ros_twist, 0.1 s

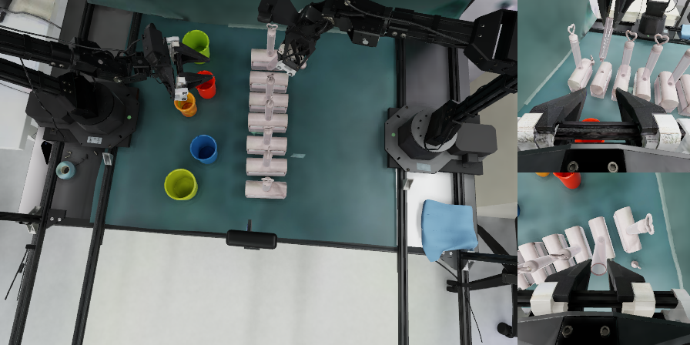R 130 -43 194, 12 36 -92, 96 -29 1, 20. L 93 148 168, 27 -92 -28, -96 -28 0, 42. Camera -315 -9 901, 20 1 -98, 8 -100 1

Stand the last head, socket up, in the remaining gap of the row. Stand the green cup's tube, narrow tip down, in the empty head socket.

right_twist: {linear: {x: 0.000, y: -0.001, z: -0.036}, angular: {x: 0.00, y: 0.00, z: 0.00}}
right_gripper: {position: 0.000}
left_twist: {linear: {x: 0.000, y: 0.000, z: 0.000}, angular: {x: 0.00, y: 0.00, z: 0.00}}
left_gripper: {position: 0.042}
